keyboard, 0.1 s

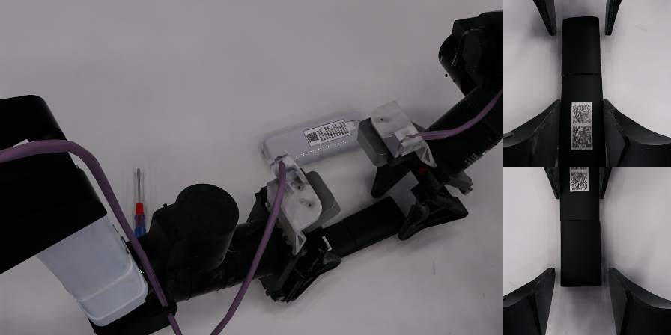R 156 669 367, -67 68 -31, -41 1 91, 57. L 77 678 328, 87 28 41, 42 0 -91, 40. Camera 696, 0 85 53, 100 0 0

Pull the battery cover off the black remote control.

R> d1 x5 L> x40
